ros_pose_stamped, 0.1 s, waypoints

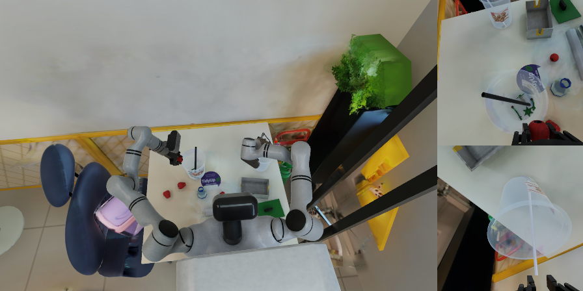R 499 -255 206, 50 -46 -73, 67 74 0, 25. L 426 217 230, 9 -35 -93, -98 16 -15, 31. Camera -148 41 1277, 52 -3 -85, -9 -100 -2
right_pose: {position: {x: 0.4994, y: -0.2555, z: 0.2056}, orientation: {x: 0.336, y: 0.868, z: -0.133, w: 0.340}}
right_gripper: {position: 0.0250}
left_pose: {position: {x: 0.4264, y: 0.2174, z: 0.2301}, orientation: {x: 0.627, y: -0.757, z: 0.166, w: 0.079}}
left_gripper: {position: 0.0313}

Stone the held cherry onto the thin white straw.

right_pose: {position: {x: 0.5065, y: -0.2591, z: 0.1813}, orientation: {x: 0.336, y: 0.868, z: -0.133, w: 0.340}}
right_gripper: {position: 0.0257}
left_pose: {position: {x: 0.4256, y: 0.2180, z: 0.2294}, orientation: {x: 0.627, y: -0.757, z: 0.166, w: 0.078}}
left_gripper: {position: 0.0000}
